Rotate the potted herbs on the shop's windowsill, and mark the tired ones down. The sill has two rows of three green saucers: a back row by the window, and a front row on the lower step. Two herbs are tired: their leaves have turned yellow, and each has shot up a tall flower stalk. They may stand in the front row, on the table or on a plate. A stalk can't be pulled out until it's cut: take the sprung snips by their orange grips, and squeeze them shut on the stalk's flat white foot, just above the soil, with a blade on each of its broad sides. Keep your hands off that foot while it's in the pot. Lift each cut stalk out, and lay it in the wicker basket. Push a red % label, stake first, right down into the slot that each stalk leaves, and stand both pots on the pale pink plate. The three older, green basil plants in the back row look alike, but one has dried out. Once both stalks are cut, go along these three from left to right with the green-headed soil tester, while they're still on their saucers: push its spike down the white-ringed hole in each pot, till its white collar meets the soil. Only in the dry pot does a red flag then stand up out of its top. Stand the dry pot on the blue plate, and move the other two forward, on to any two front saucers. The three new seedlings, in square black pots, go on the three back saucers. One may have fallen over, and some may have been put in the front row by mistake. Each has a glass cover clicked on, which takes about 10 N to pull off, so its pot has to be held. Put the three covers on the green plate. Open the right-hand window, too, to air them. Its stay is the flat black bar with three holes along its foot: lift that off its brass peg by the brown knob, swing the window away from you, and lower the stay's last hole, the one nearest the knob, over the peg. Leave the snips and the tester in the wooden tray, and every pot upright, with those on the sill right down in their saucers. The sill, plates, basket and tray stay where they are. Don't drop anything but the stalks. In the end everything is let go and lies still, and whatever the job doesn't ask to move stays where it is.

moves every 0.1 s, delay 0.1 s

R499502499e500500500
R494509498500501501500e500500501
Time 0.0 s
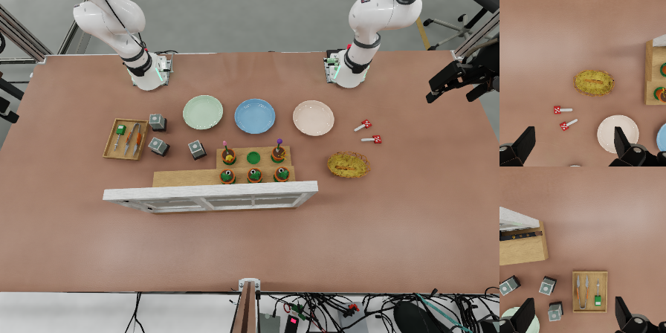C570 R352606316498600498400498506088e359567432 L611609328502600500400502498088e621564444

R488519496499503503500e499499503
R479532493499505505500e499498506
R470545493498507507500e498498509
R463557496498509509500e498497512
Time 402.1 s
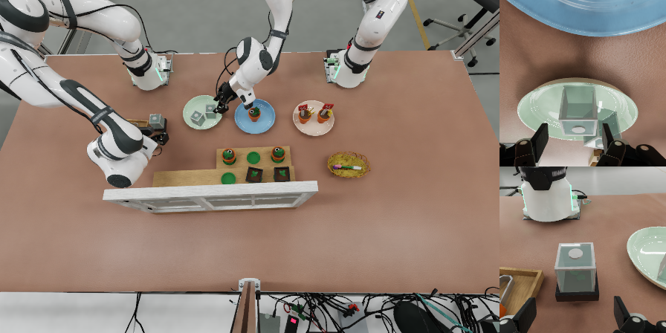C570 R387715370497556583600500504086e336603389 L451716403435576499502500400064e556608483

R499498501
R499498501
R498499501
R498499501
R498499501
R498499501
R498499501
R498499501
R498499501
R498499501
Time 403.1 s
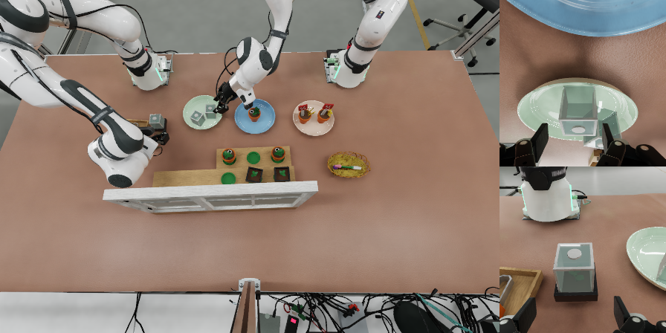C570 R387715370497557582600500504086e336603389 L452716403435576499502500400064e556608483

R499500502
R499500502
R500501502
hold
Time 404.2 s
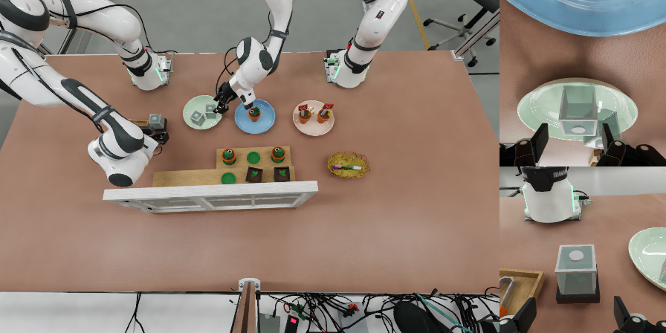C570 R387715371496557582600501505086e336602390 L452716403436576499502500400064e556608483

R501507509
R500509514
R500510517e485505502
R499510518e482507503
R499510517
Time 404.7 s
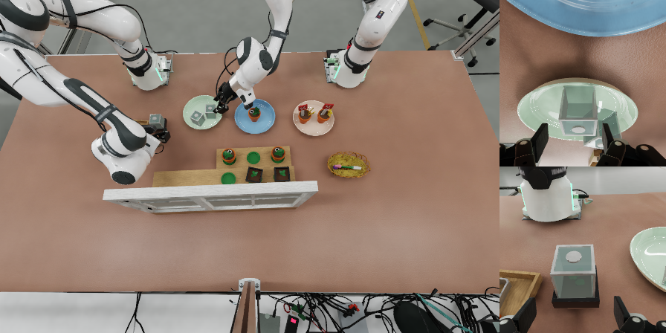C570 R387717374495556582600501506086e336602390 L452716403435576499502500400064e556608483

R501509515
R502509514
R503509513e478513501
R503508511e478514501
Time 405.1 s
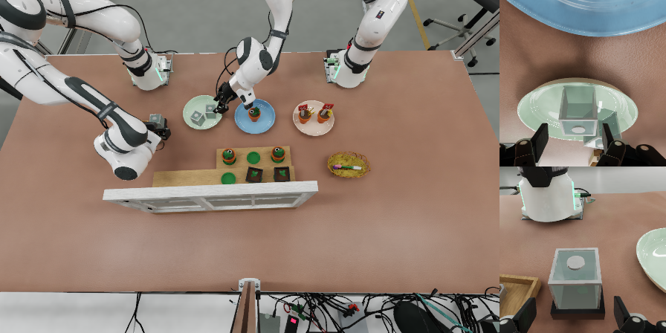C570 R386720378494556582600501506086e334602391 L452716403436576499502500400064e556608483

R504508510
R506508509500502498500
R506509508501502498500
R507509508501502498500
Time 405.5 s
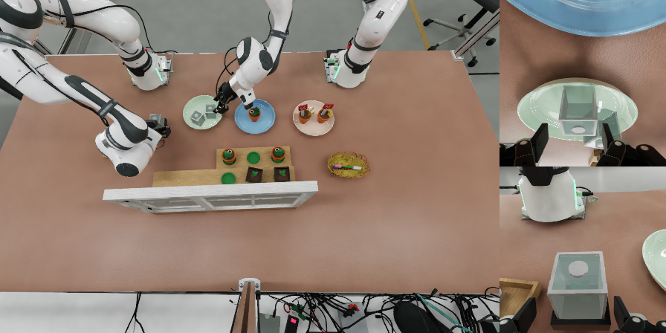C570 R385721382493557582600502507086e332602392 L452716403436576499502500400064e556608483

R507507506500503498500e478519499
R507506503500503498500e478518499
R507504502500503498500
R508503500500503497500
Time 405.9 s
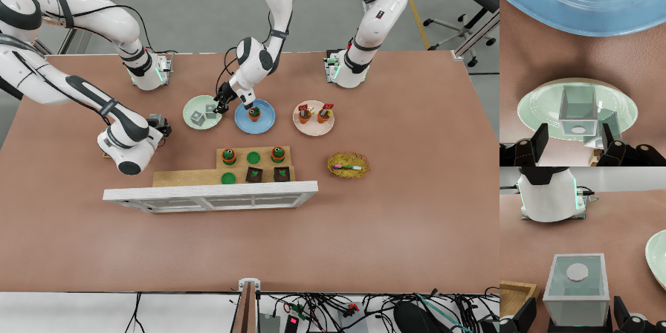C570 R385723383492557582600502508086e331603392 L452716403436576499502500400064e556608483

R508503500500503497500
R508503499500503498500
R507503500501503498500
R505503501
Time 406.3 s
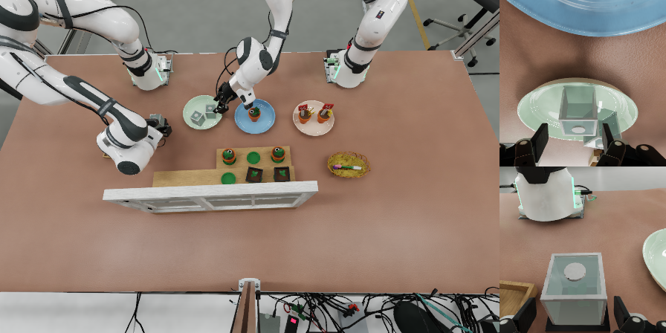C570 R386723383494557582600501506086e328604392 L452716403436576499502500400064e556608483

R503503501
R502501499
R501500498
R500498497
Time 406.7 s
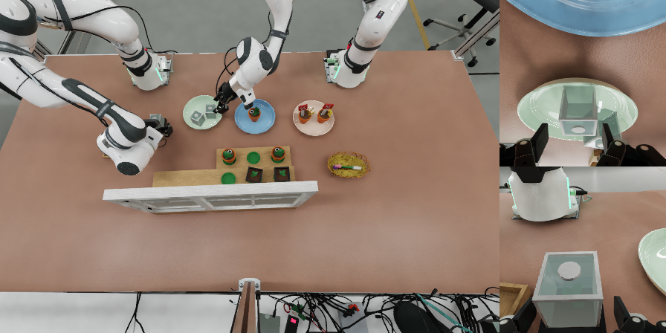C570 R387724384497556583600499504086e325607391 L452716403436576499502500400064e556608483

R499498496
R498498497
R498499498
R498499499
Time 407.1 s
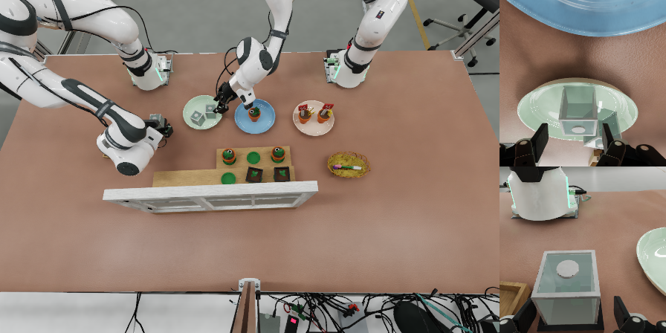C570 R387724383497557582600499504086e325607391 L452716403436576499502500400064e556608483

R498499500
R498499501
R498499501
R498499501
R498499500
R498500500
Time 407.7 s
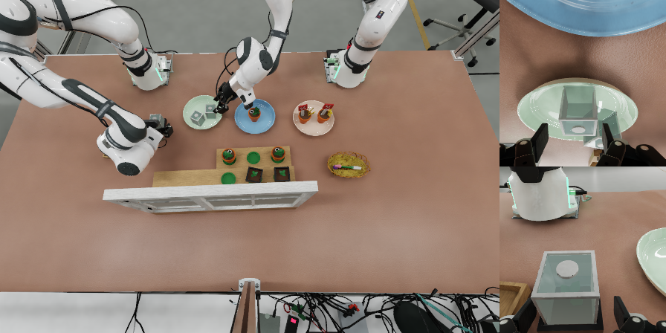C570 R387723383497556583600499504086e326607391 L452716403436576499502500400064e556608483

R498500500
R498500500
R498499500
hold
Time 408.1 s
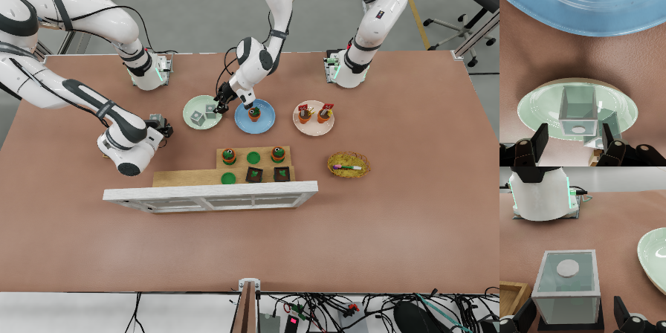C570 R387724383496556583600500504086e326607391 L451716403436576499502500400064e556608483

hold
R499499500500499500460
R500499500500499500460
R500500501500499499462
R501500501500500499479
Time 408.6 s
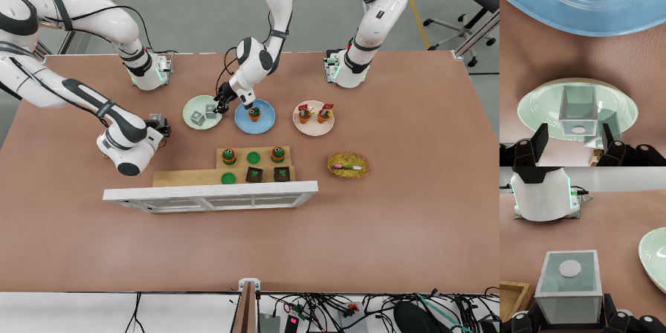C570 R386723383496556583600501505064e326607391 L451716403436576499502500400064e556608483

R500500500500500499485
R500500500500500499485
R500500500500500499485
hold
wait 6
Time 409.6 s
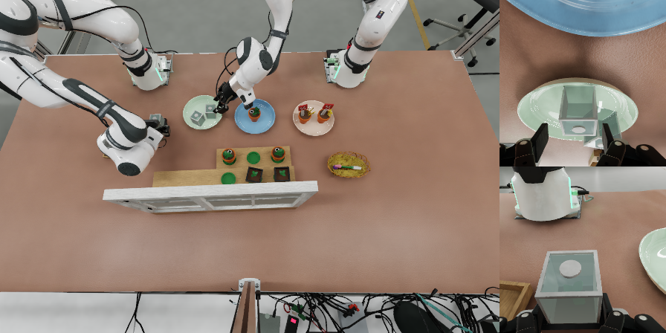C570 R386723383496556582600500505061e327606391 L451716403436576499502500400064e556608483

hold
R500491501
R501482501
R507476497500506500490
R514471494500511500490
R524472489501519500490
R531477485501525501490
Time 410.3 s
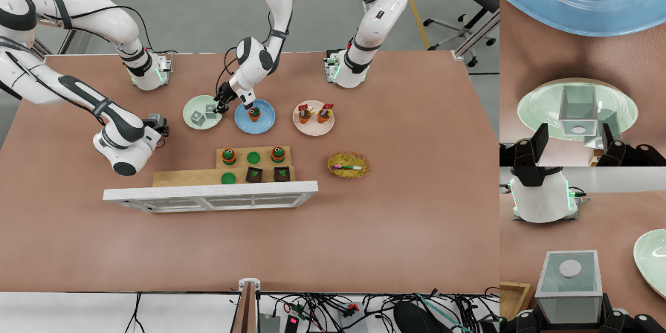C570 R388720381499557582600499501061e326604393 L451716403435576499502500400064e556608483

R537482481501529501490
R540484479502531500490
R541485478503531500490
R541484478503532500490
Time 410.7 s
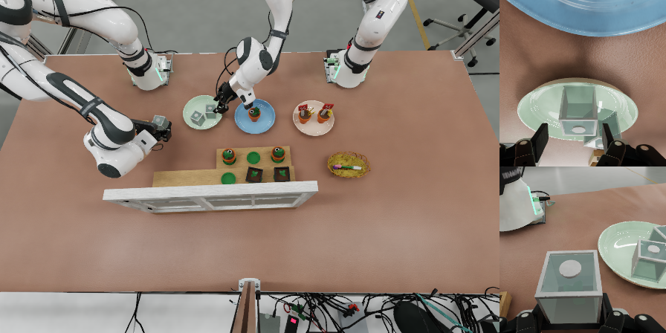C570 R396716375520558579597499477061e324602395 L451716403436576499502500400064e556608483

R542484479503532500490
R543484480503532500490
R542484483504531500490
R541484484504531500490
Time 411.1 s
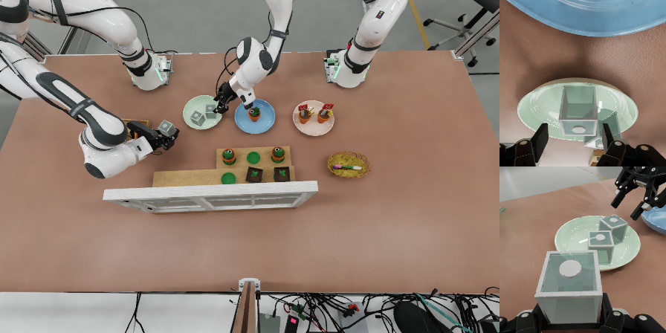C570 R406714366542559569586498449061e321602397 L451716403436576499502500400064e556608483

R541483484504531500490
R540483484504531500490
R539482484504531500490
R537482484504531500490
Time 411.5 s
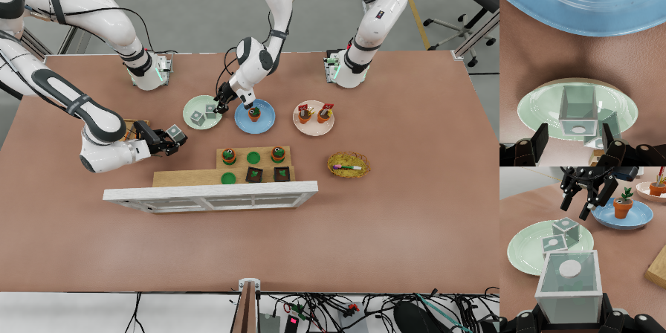C570 R417712359561558554568497427061e318601400 L451716403436576499502500400064e556608483

R535483485504530500490
R531484487505527501490
R525485491505523501490
R522485493505519500490
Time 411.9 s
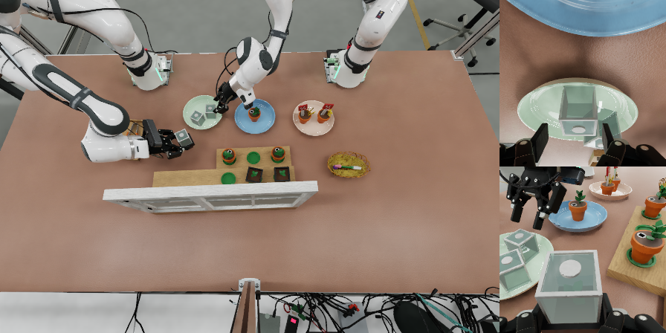C570 R427710353573558535546496411061e317600402 L451716403436576499502500400064e556608483

R519485494505517500490
R517485495505515500490
R515485496504513499490
R513486496504512499490
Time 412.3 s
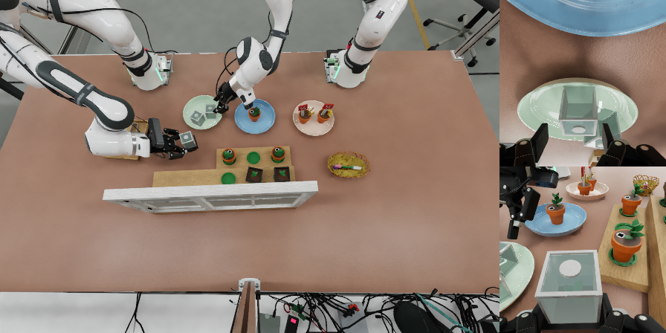C570 R431709350577558525533497406061e317599403 L451716403436576499502500400064e556608483

R513486496505511499490
R511486497505510499490
R512485498505510498490
R512485498504510498490
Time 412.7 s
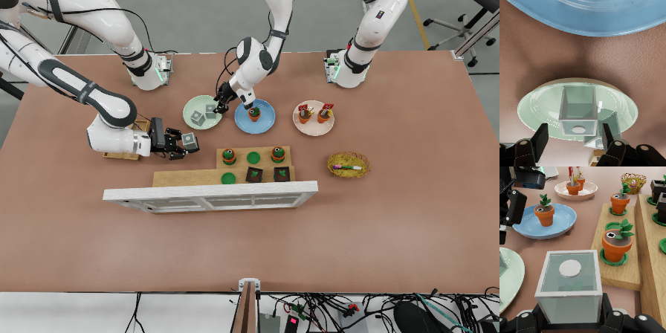C570 R433709348578559520526497404061e317599403 L451716403436576499502500400064e556608483

R511486499505508498490
R509486500505506498490
R508486500505505497490
R508486500505505497490
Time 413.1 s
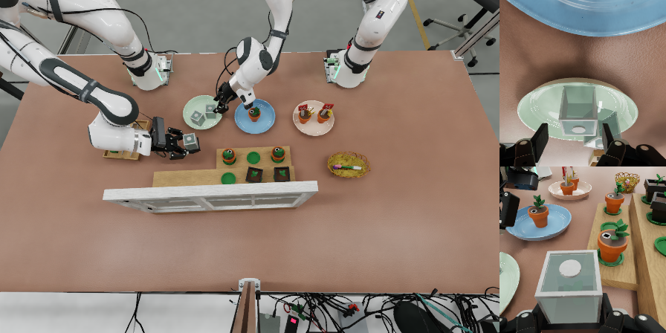C570 R434709348579559517523497403061e317599403 L451716403436576499502500400064e556608483

R508486500504505497490
R508486500504505497490
R506488500504504498490
R504492501503502498490
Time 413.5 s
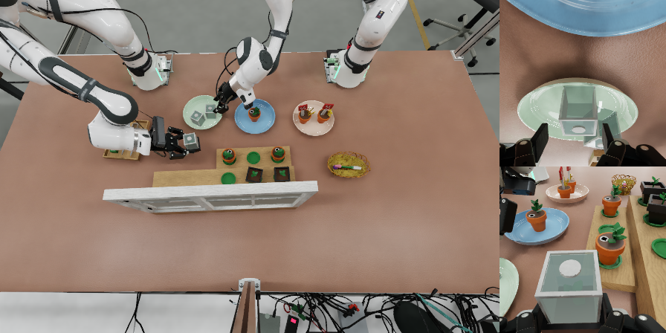C570 R435707348580558516521499402061e317599404 L451716403436576499502500400064e556608483

R502496501
R502499501
hold
R502499500
